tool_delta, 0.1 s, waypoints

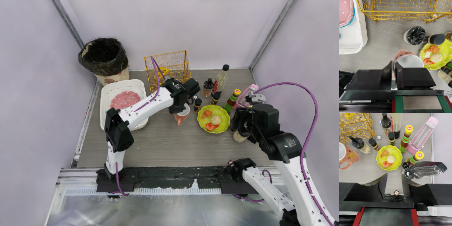R 295 611 320, -1 58 82, 100 0 1, 43. L 7 678 412, -14 87 47, 97 2 24, 7. Camera 849, -2 86 51, 100 3 0

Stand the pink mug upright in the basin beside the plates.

R500500500500500500501 L527462489492500516493
